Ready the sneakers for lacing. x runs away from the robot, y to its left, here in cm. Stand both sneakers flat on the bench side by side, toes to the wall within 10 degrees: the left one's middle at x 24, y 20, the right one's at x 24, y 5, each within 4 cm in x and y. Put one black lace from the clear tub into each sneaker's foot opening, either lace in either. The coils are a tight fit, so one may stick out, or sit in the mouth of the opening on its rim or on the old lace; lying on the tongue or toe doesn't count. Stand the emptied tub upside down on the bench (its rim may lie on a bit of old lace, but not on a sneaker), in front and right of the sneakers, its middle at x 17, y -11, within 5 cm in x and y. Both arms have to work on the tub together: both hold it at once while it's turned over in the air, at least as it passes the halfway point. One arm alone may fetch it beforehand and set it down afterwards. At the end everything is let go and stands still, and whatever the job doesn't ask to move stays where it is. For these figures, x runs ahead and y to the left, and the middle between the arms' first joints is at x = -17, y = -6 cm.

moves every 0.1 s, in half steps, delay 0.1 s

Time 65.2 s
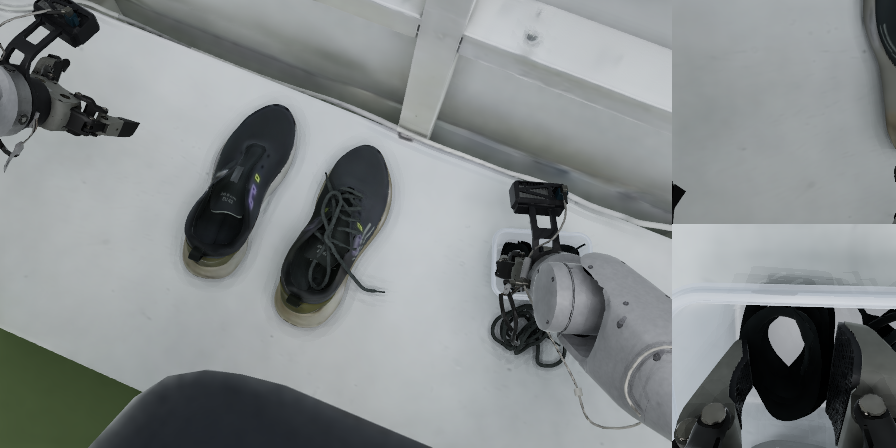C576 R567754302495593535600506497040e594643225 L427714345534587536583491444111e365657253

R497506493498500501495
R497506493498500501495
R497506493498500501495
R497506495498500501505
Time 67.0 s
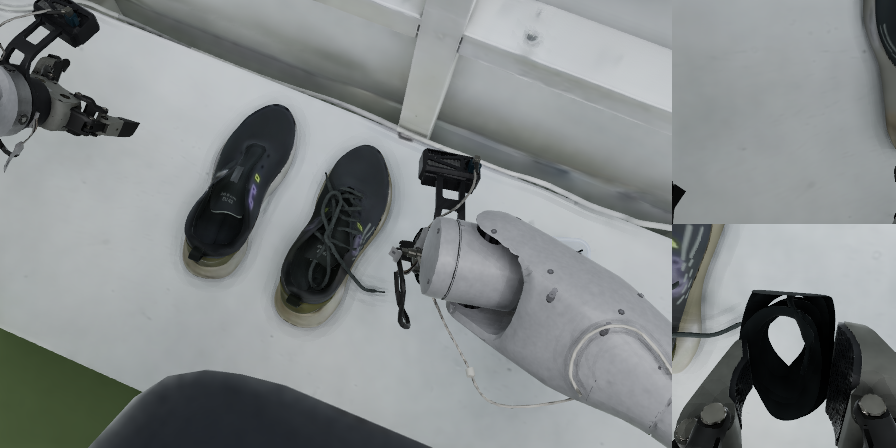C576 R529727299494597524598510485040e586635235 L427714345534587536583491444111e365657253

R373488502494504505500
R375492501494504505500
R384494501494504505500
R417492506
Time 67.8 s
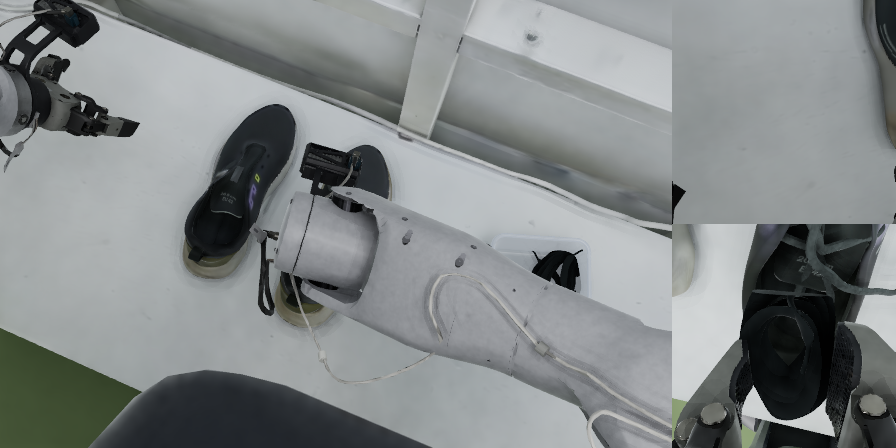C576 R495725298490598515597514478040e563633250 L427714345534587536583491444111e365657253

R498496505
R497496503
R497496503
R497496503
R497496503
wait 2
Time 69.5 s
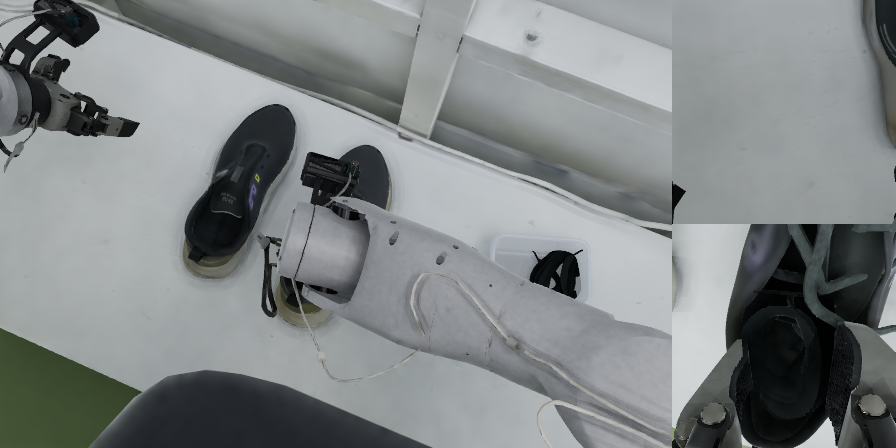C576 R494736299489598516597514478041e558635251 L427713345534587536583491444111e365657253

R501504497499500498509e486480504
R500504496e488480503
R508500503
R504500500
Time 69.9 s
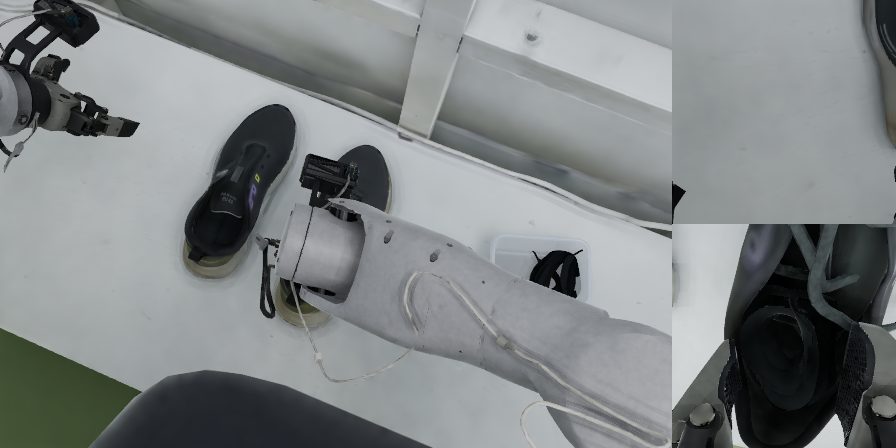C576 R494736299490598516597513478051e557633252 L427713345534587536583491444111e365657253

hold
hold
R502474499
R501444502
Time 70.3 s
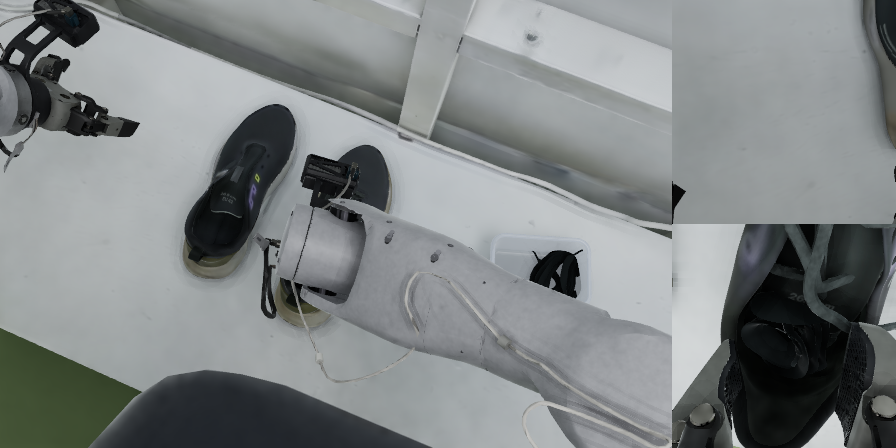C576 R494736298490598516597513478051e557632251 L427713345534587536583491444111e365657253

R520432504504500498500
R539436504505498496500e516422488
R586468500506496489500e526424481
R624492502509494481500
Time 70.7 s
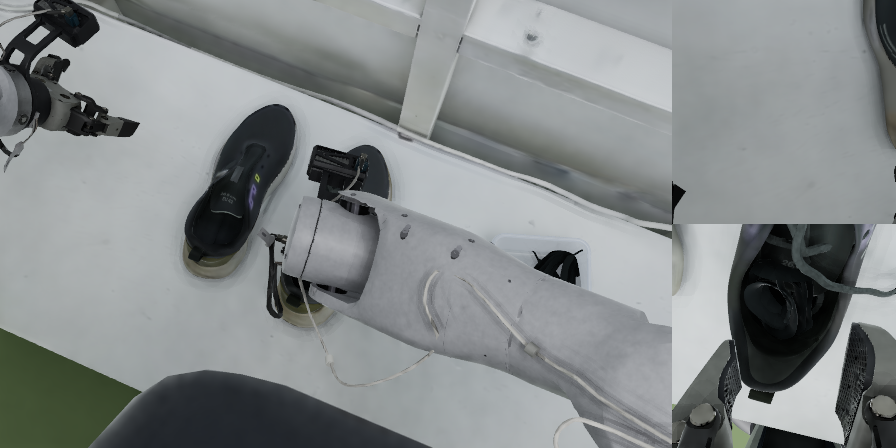C576 R499725298491598517597512480051e561623250 L427713345534587536583491444111e365657253

R643512495506496480500
R643512495507496481500
R642516493507496481500
R642520493507496481500
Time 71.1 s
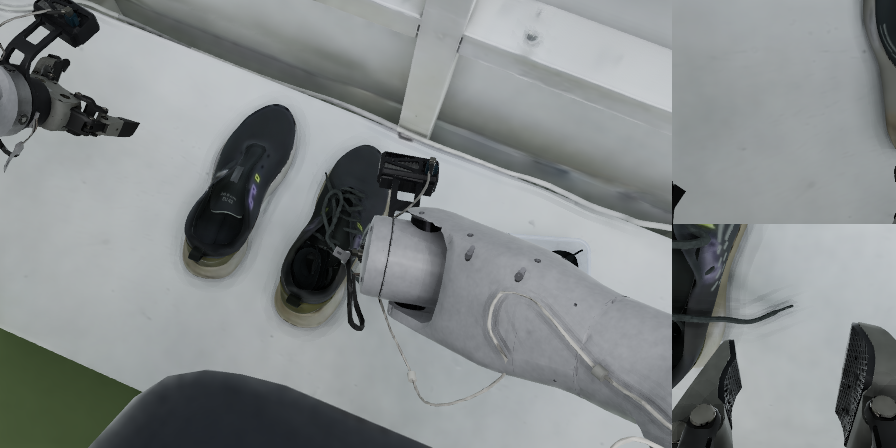C576 R526727297504597522599500485051e569615244 L427713345534587536583491444111e365657253

R640524492507494481487
R642524492507496481487
R639528491505496482481
R640530492505496482488
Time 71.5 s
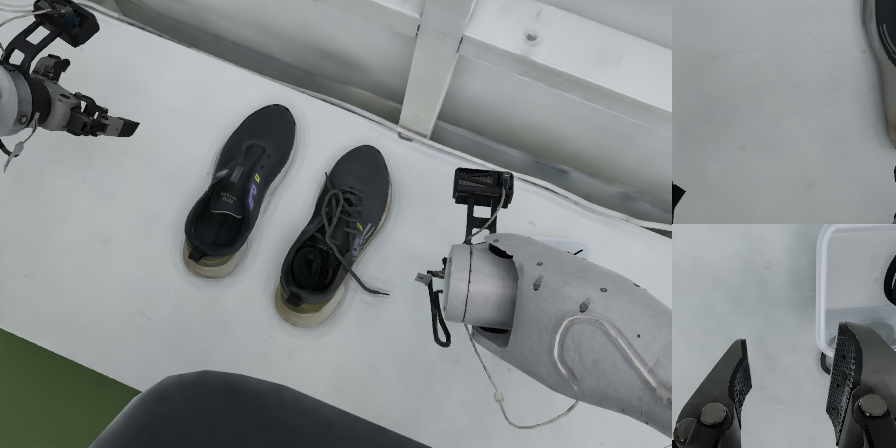C576 R552732296514595528599488490038e577613239 L427713345534587536583491444111e365657253

R630530499506496484484e539520475
R621528503506498484490e538528478
R586528513503502492494
R556522525
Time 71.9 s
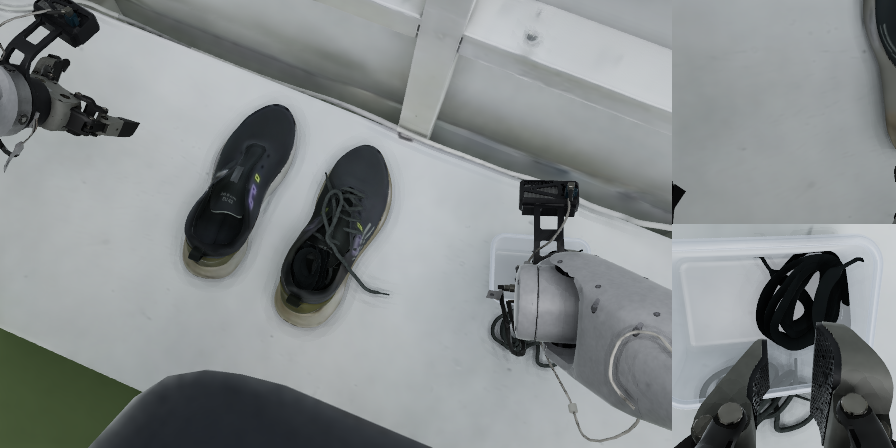C576 R576737297524592532597478493021e583615235 L427713345534587536583491444111e365657253

R527510520
R510504507
hold
hold
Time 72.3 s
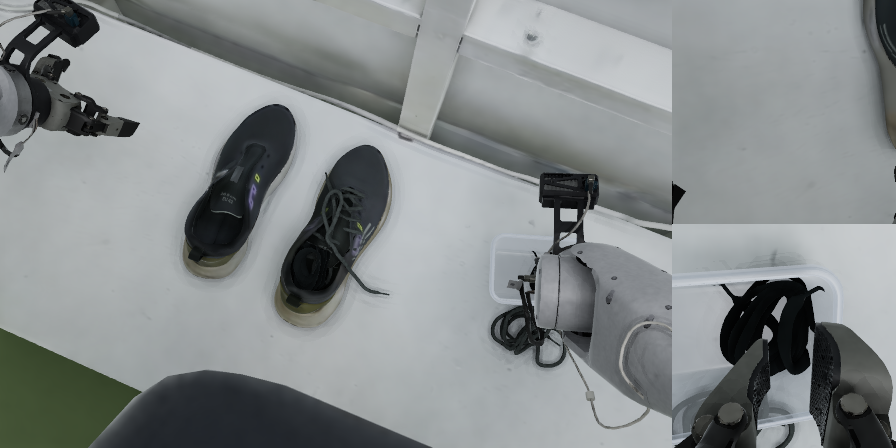C576 R581739300524591532597477492021e583618236 L427713345534587536583491444111e365657253

hold
R498524496498496501500
R497548495498492501500
R501560493
R502558495
R501546497
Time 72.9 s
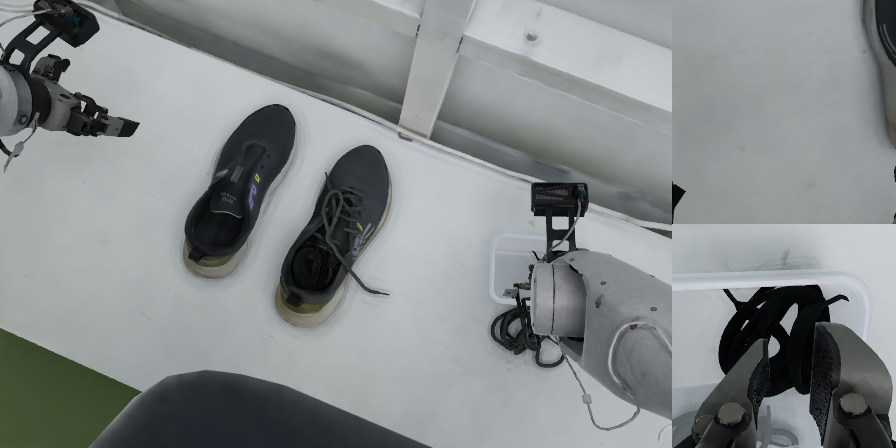C576 R581748300523592533597477495021e583624237 L427713345534587536583491444111e365657253

R501536497
R500518500e505520497
R497508499e506512495
R490506493500502504517
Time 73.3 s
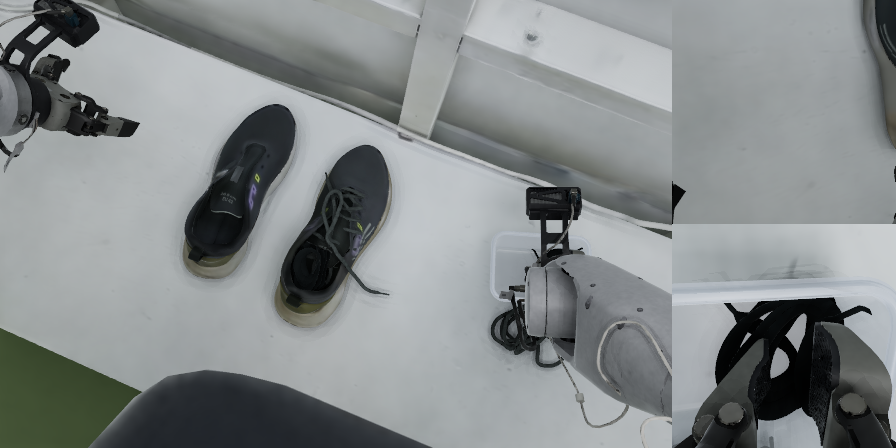C576 R582753300523591533597477496020e582629238 L427713345534587536583491444111e365657253

R484504494500500509517
R477504493499500512528
R475506489497500512521
R477494489497500517516
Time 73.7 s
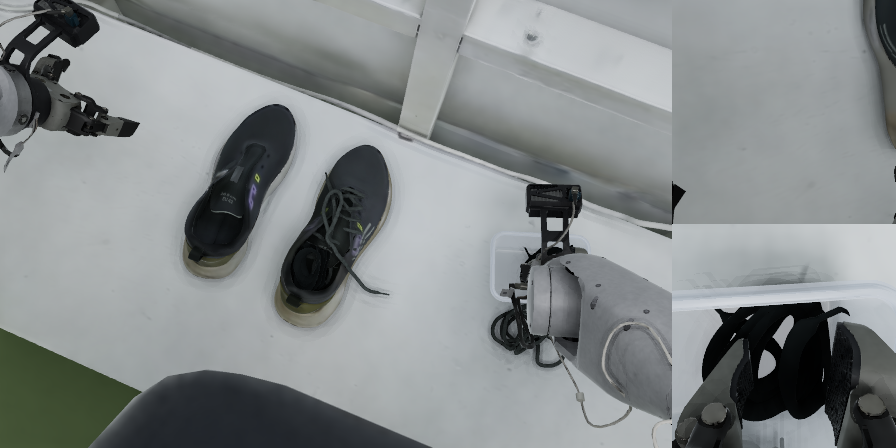C576 R580752301519592535598481495043e584629237 L427713345534587536583491444111e365657253

R483482488499500521507
R489486494500502520515
R488494503502502519512
R486508502501502513519
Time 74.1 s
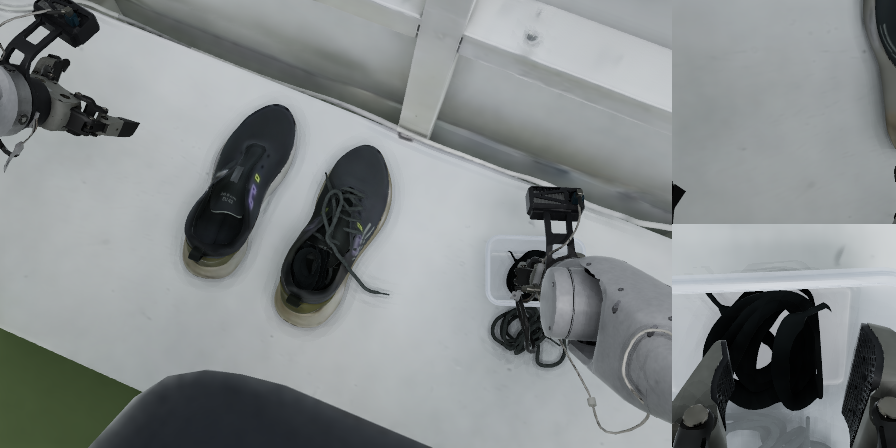C576 R576751299508594533600493496059e587627234 L427713345534587536583491444111e365657253

R487514501501502506513
R489520501500500504508
R492524502
R496520502
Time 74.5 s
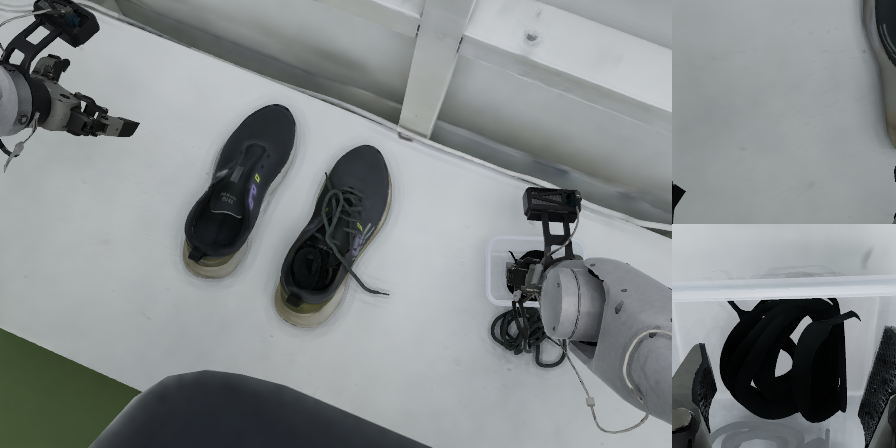C576 R573754299502594534600499495077e587630234 L427713345534587536583491444111e365657253

R496516502e503518497
R499506503500500500495e505512496
R500502500500502500495
R503498501500502500490
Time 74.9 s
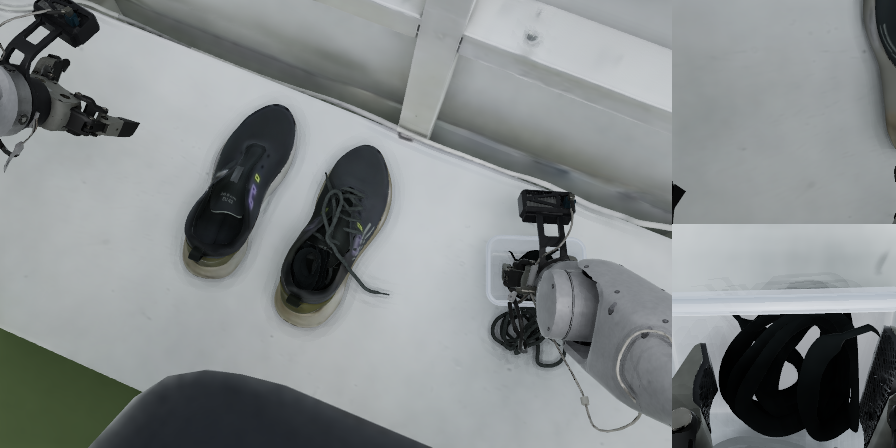C576 R573756300502594534600500496075e587633234 L427713345534587536583491444111e365657253

R500500500500502500490
R502500499500500500490
R502500499500500500490
R501500497500500500490
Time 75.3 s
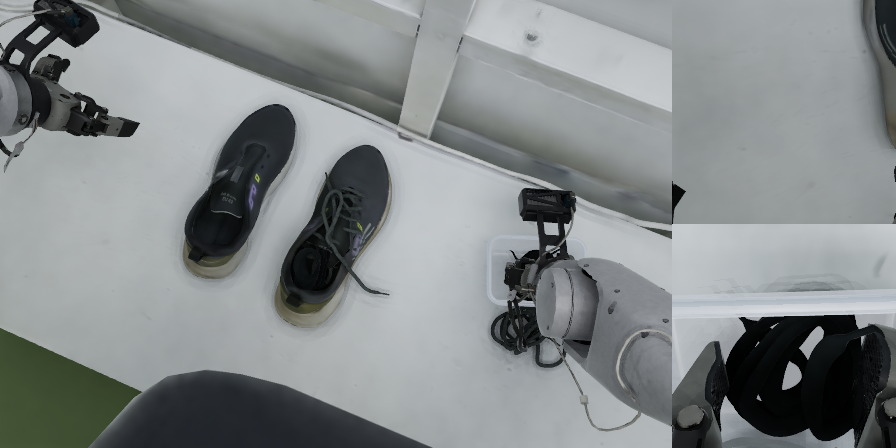C576 R573756300502594534600499496063e587633234 L427713345534587536583491444111e365657253

R501502497500500500490
R501502497500500500490
R501502497500500500490
R501502497500500500495
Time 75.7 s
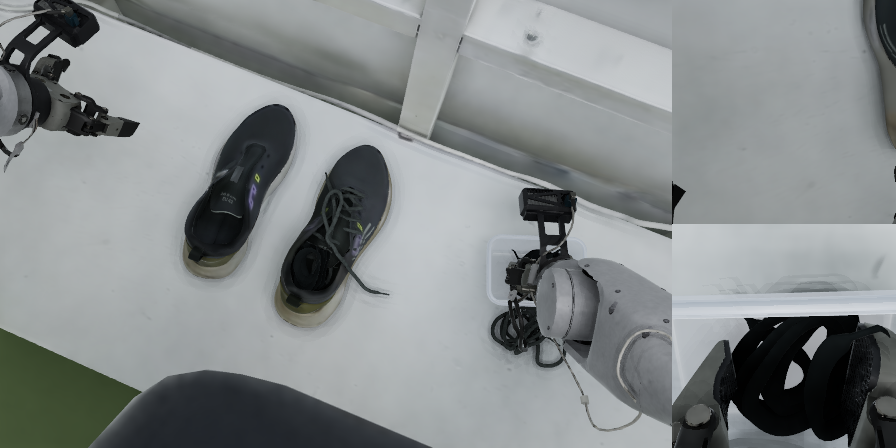C576 R573756300502594534600499495056e588633234 L427713345534587536583491444111e365657253

R501502497500500500495
R501502497500500500495
R501502497500500500505
R501474497
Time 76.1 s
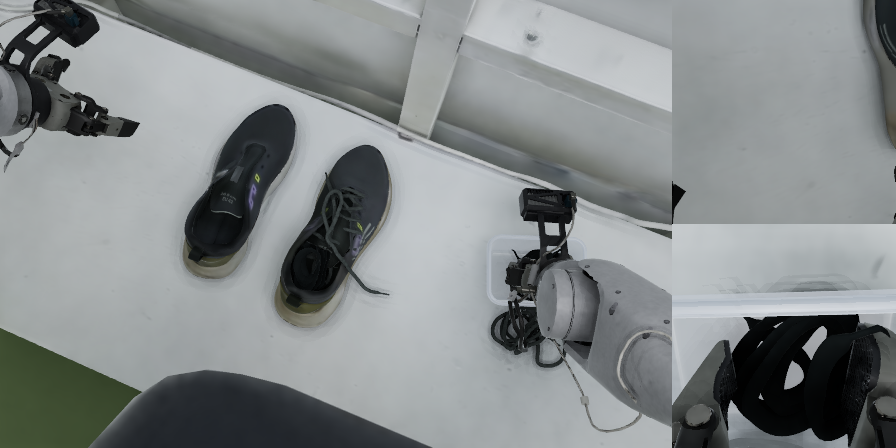C576 R573756300502594534600500496056e588632234 L427713345534587536583491444111e365657253

R501448497
R500418509
R500404513
R468414517503502501500
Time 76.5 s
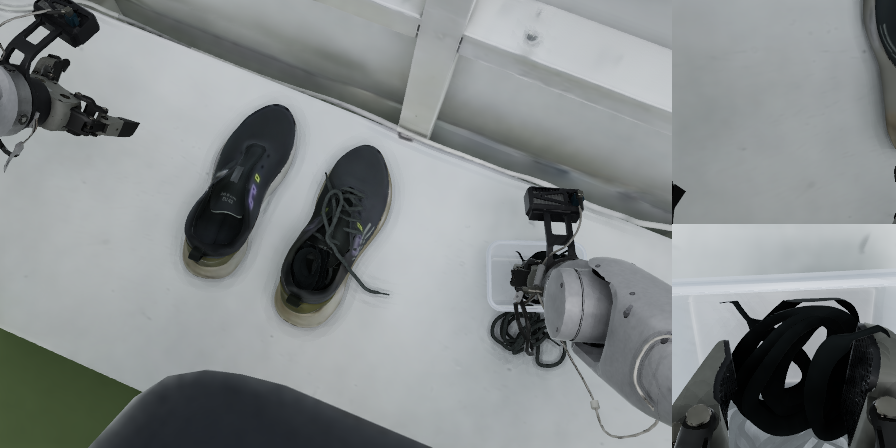C576 R573747298502594533600499496056e590626232 L427713345534587536583491444111e365657253

R439426522502502504500e504472489
R398442523502498508500e494492505
R378450528502498510500
R366456525501498511500
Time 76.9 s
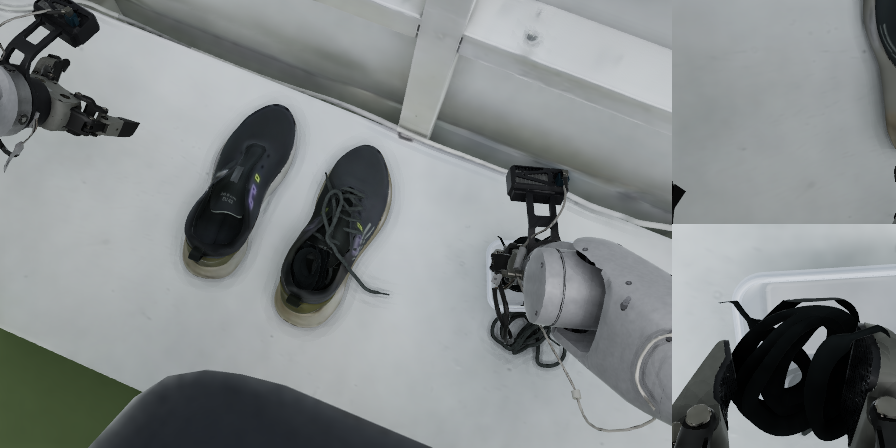C576 R560734301500595532600502494056e589620231 L427713345534587536583491444111e365657253

R363458524501498511500
R363462524500498509500e465520534
R362464522500498509500e462526537
R358470522501498511500
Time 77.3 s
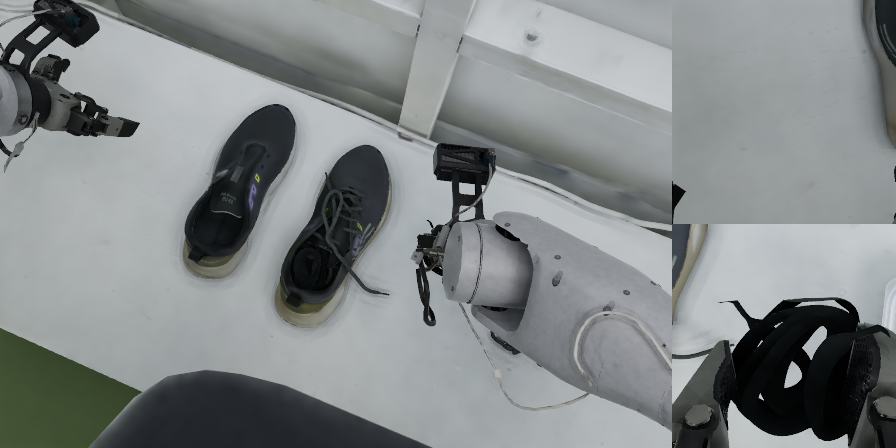C576 R535727304495595531599508493056e582622237 L427713345534587536583491444111e365657253

R361474523501498511500
R361482523501498511500
R362486522500498509500
R360492521498498510500
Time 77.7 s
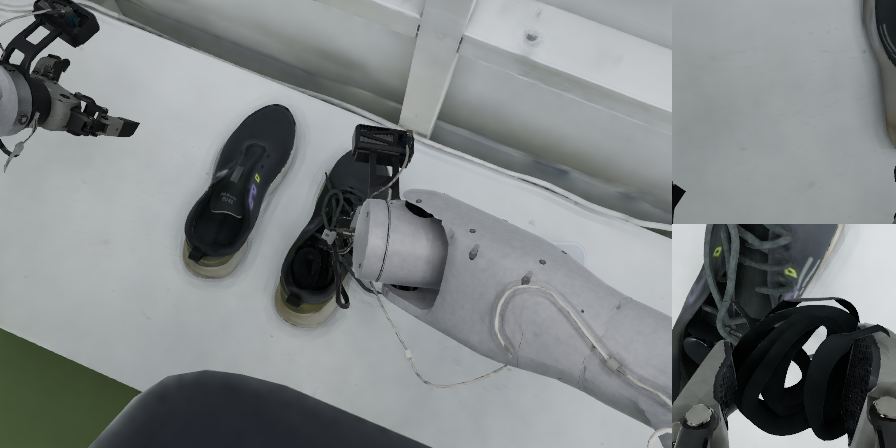C576 R509724308489595530599514493056e571627245 L427713345534587536583491444111e365657253

R357494520500498509500
R359500519500500509500
R356502518499500512500
R366504516499500512500
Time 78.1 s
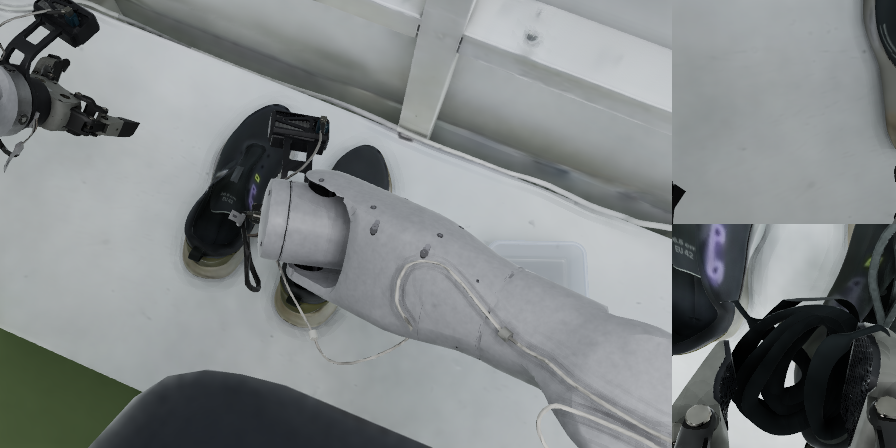C576 R483724311483594528598520492056e554633252 L427713345534587536583491444111e365657253

R374504514500498509500
R403500510501498506500
R428498507
R465496505
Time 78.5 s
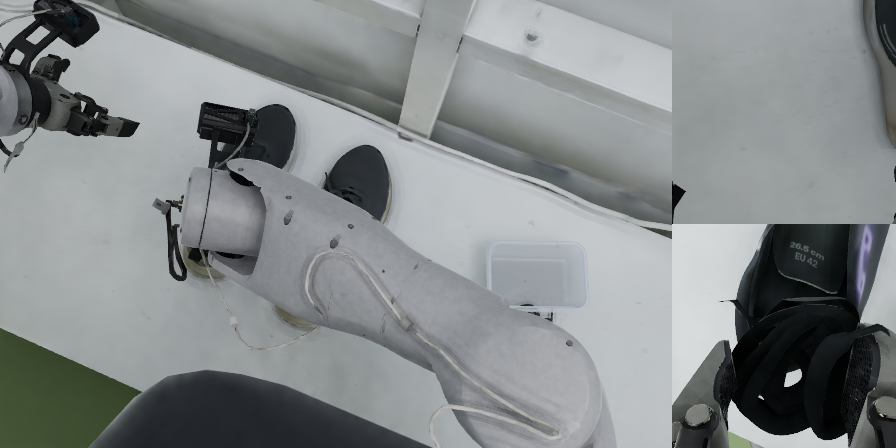C576 R463726314478594528597525492056e538638254 L427713345534587536583491444111e365657253

R484496503
R497496503
R497496503
R496496502
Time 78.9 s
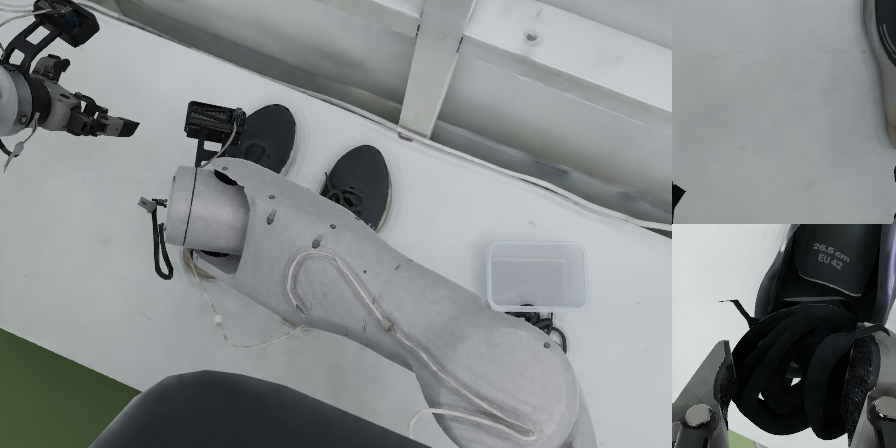C576 R460726314478594528597525492056e534639254 L427713345534587536583491444111e365657253

R496496502
R497496503
R496496502
R498496501
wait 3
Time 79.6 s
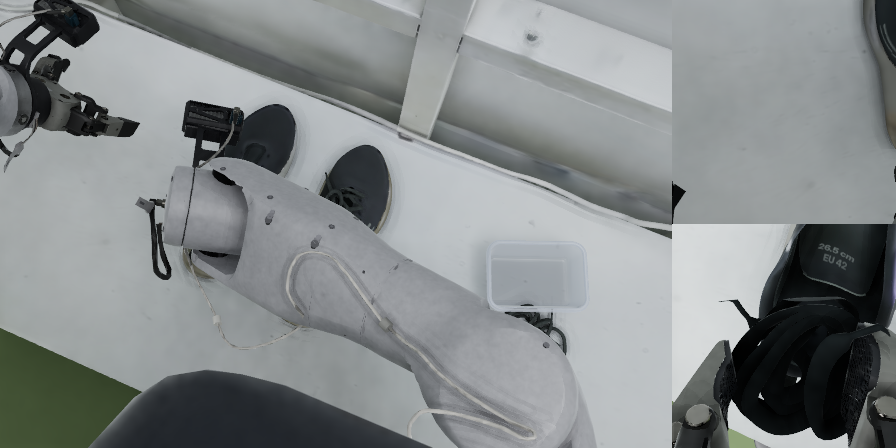C576 R460725314478593528597525493056e534639254 L427713345534587536583491444111e365657253

hold
R499520503498500501500
R497542503
R497552499
R496550495
R497540497
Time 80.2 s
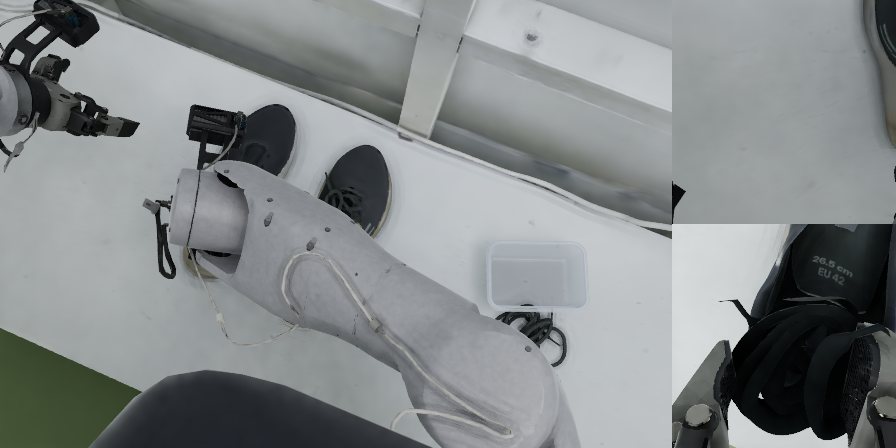C576 R460732315477593528596525493056e532643253 L427713345534587536583491444111e365657253

R498534496
R498518496500500500514e500522496
R498508496500500500513e505518497
R497504495497502503509
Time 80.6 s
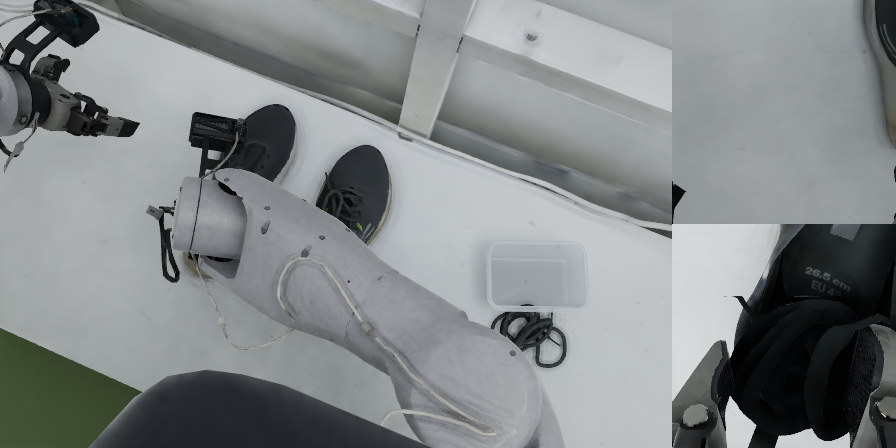C576 R459737315478593528597525493063e530646252 L427713345534587536583491444111e365657253

R500504496
R503504497
R501504497
hold
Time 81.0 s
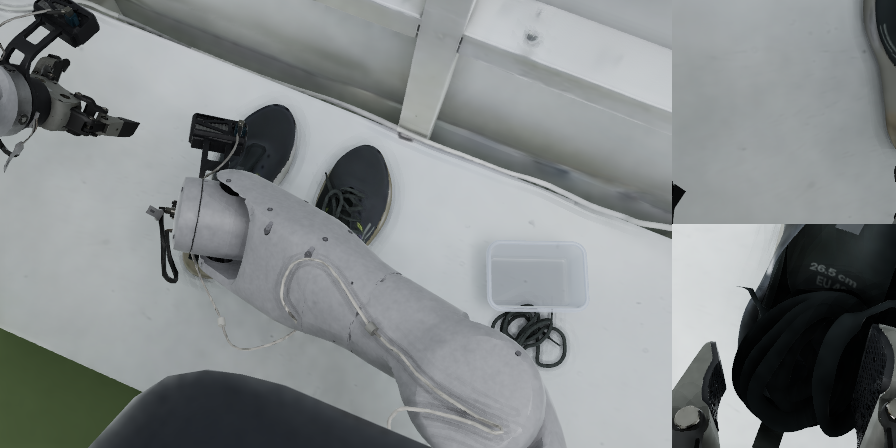C576 R459737315477593528596526492067e531647252 L427713345534587536583491444111e365657253

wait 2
R502474499
R502446499
R515426504504498498500
R528424503
R572450498506500493500
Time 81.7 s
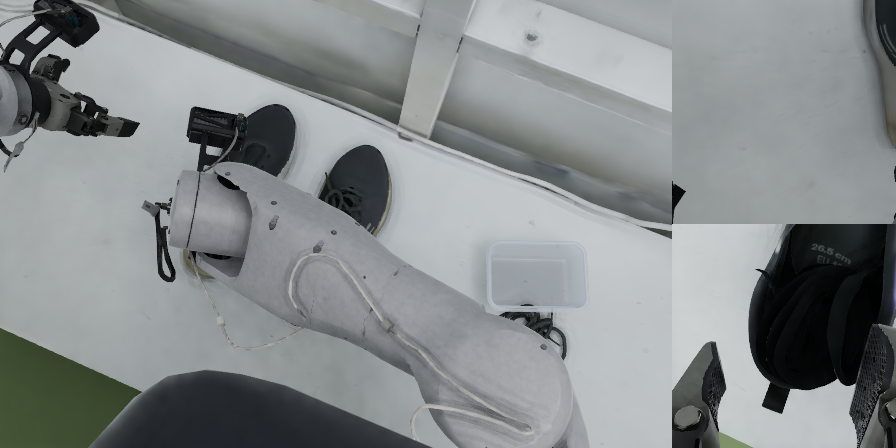C576 R461728313478594527597525492067e536642253 L427713345534587536583491444111e365657253

R609476493508500488500
R633492487509500487500
R637494487509500487500
R639498486508500485500
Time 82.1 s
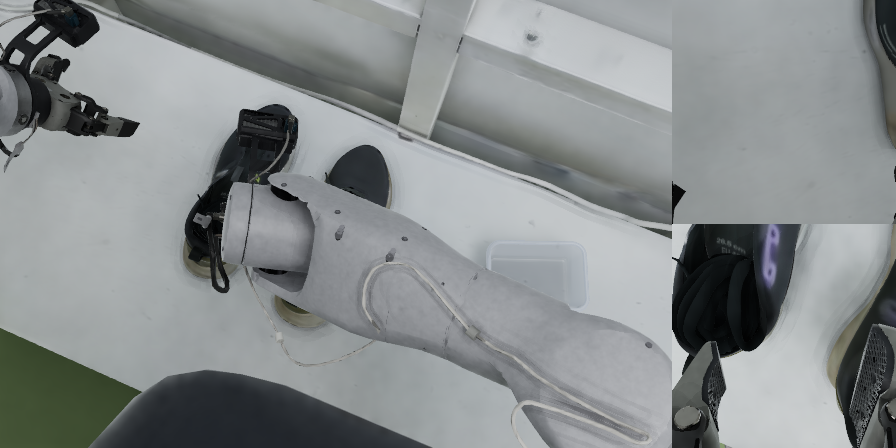C576 R481723311485594532598518494067e553636252 L427713345534587536583491444111e365657253

R640500488508500485500
R638506484509500487500
R638508484509502487500
R636514483508502488488
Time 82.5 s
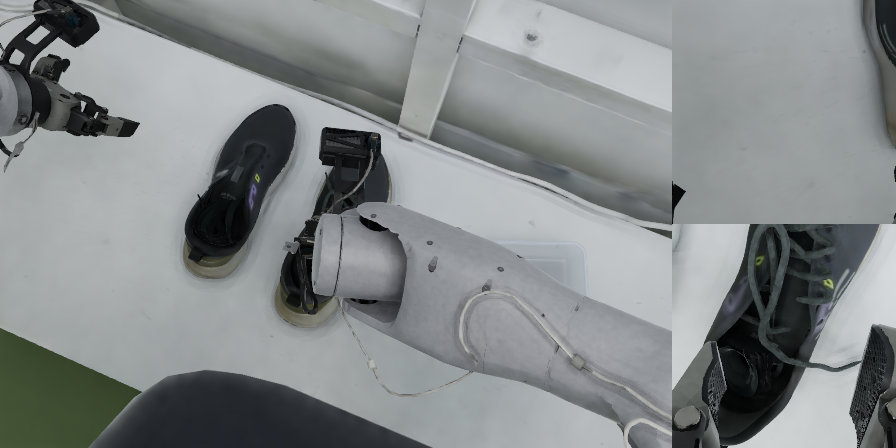C576 R508725308494593537599509495067e571631246 L427713345534587536583491444111e365657253

R634518484508500488488
R636522483507500486483
R636526483508502485489
R632526485509502487485
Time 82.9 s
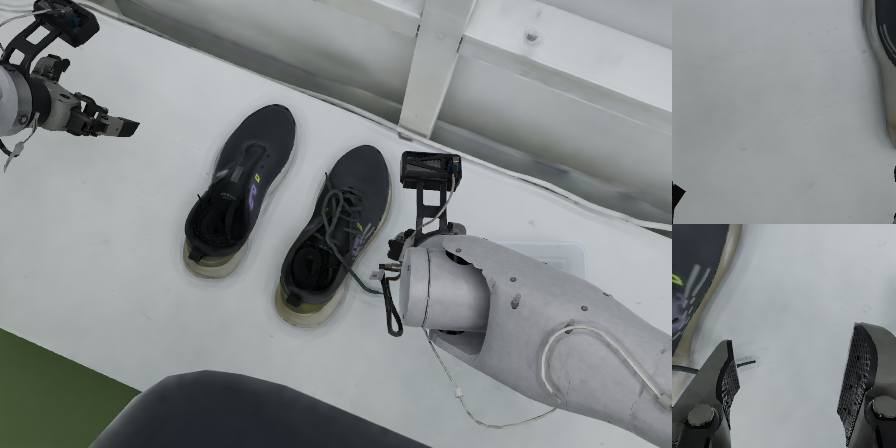C576 R534729304502591542600500495051e584628237 L427713345534587536583491444111e365657253

R626528481508500488490
R593530487505500491491
R558536493502502495500
R524522500
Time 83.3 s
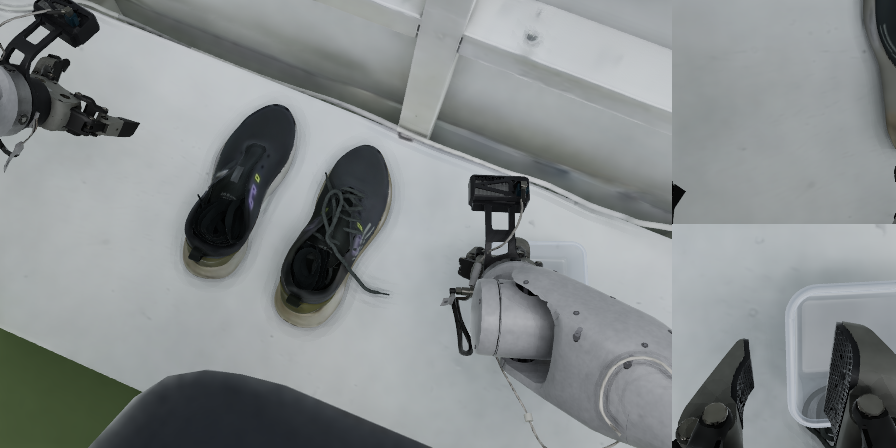C576 R555735302509589546600493495037e591627230 L427713345534587536583491444111e365657253

R508508498
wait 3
R499498503
hold
hold
R494520492502494499500
R489540481502488499500
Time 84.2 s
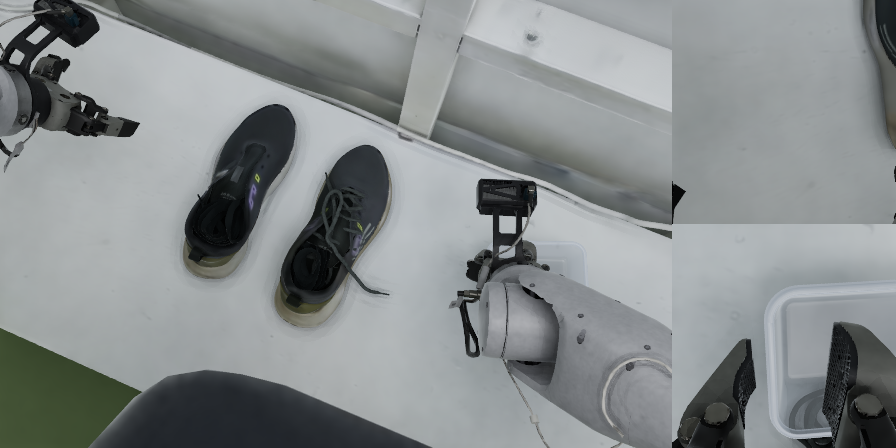C576 R557737302509588547600492495036e591629230 L427713345534587536583491444111e365657253

R492562477498492501500
R496564486
R497540495497500499464
R496518495497500499464
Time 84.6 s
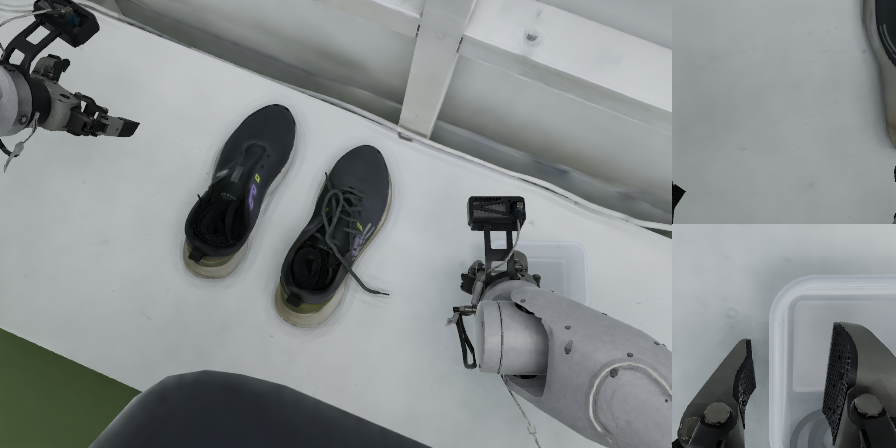C576 R556747299507588547600492499030e591634230 L427713345534587536583491444111e365657253

R497504499500500500476
hold
hold
hold
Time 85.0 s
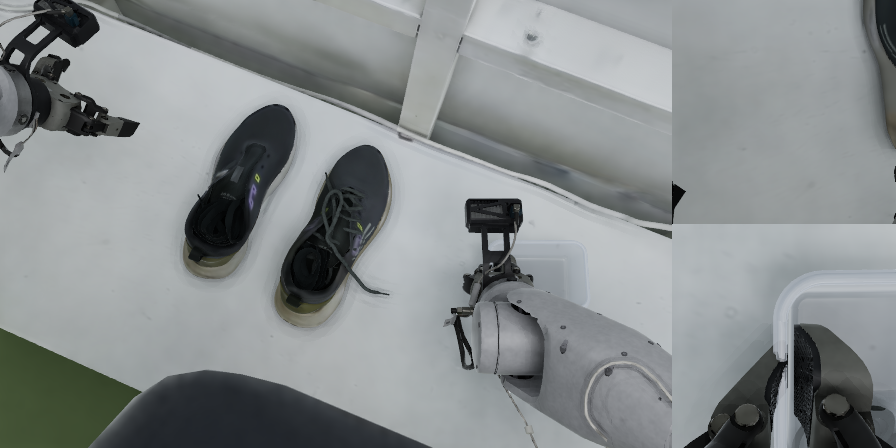C576 R556748299508588547600492499002e590635231 L427713345534587536583491444111e365657253

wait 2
R499476498499500503504
R499450498499500507500
R500420504501500513500 L524494489505506491500
R499406507503502516500 L545486477509512482500
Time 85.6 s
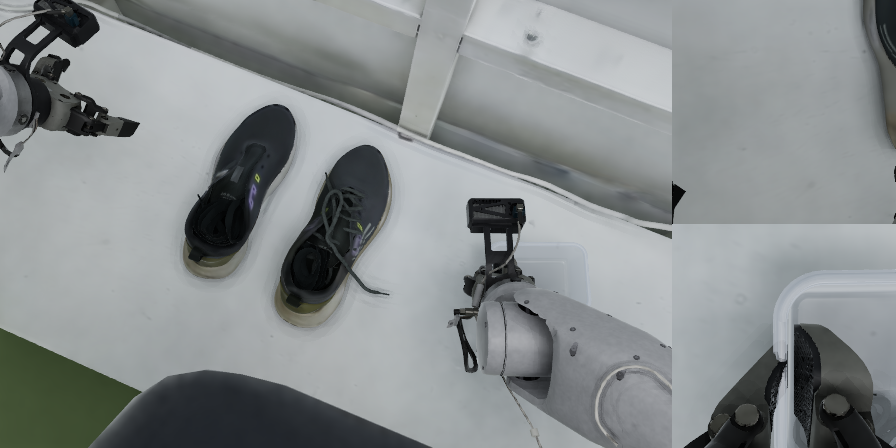C576 R555743298504589546600495500002e593631228 L428713345535586537582490444111e365658252

R487390506506504532500 L576478456513520470500
R477380502507506548500e557478401 L597470444517524461500
R475374498509510558500e560498386 L607468437518528458500
R471372498510512564500 L607468437518528458500
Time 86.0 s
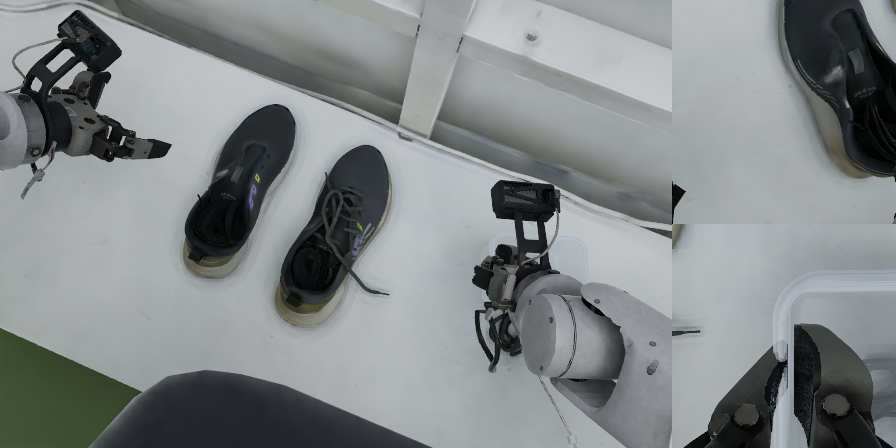C576 R550722297481586547597522498002e601624215 L444708336559571538569481430111e367664244

R469374495508510565500 L606468438519526460500e530552455
R470374496508510565500 L605470436519526460500e537554461
R469376495508510565500e518530419 L608466439518528458500
R468378493508510565500e514536430 L606466440518528458500
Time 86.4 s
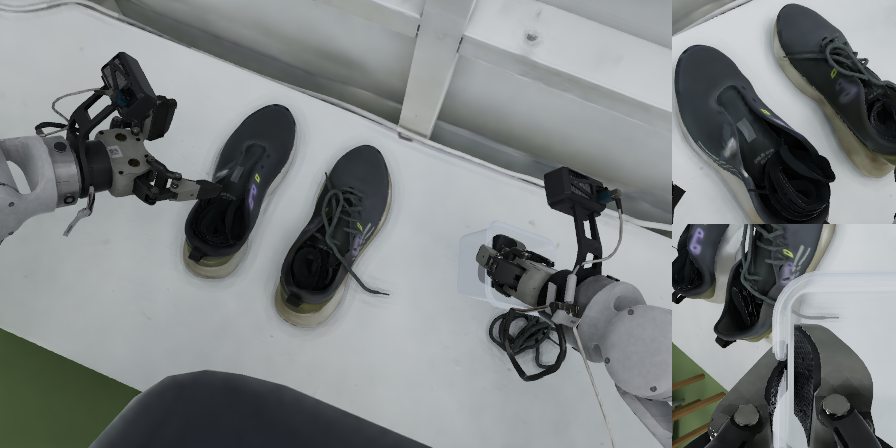C576 R541698295447567553576565495002e608626197 L466701324583545532546476415111e372673236

R469390490506510561500 L608466439518528458500
R472400491506508555500 L612468437517528457500
R480426494505504540500 L615464438519530456500
R487450495504504527500 L615464438519530456500
